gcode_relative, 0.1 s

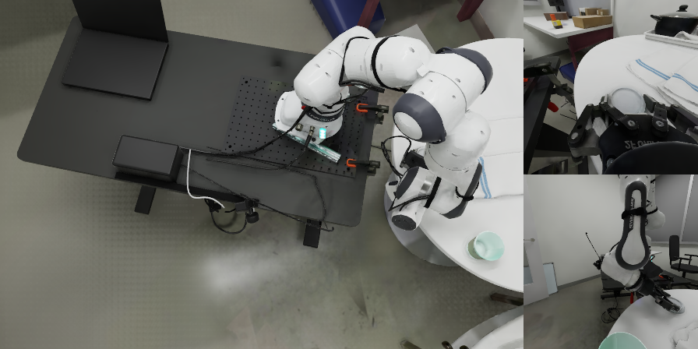R 371 -42 15, 28 83 -48, 95 -32 1, 78. Camera -63 -626 1391, -6 29 -96, 98 20 -1

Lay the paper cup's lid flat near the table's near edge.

G91 G1 X1.0 Y0.7 Z0.8 A0.0 B-0.2 C-0.1 S88.8
